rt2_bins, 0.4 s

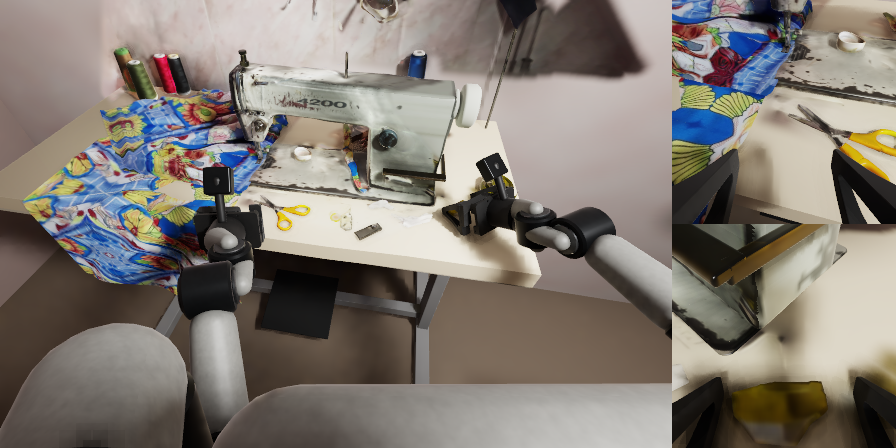R 587 -212 12, 76 43 -49, 51 -86 2, 81. L 517 238 62, 94 5 -35, 6 -100 0, 58. Base. Camera 62 57 494, 70 0 -72, 0 -100 0

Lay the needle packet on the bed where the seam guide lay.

0 128 130 128 130 129 131 66 128 128 128 128 128 128 87 128 128 128
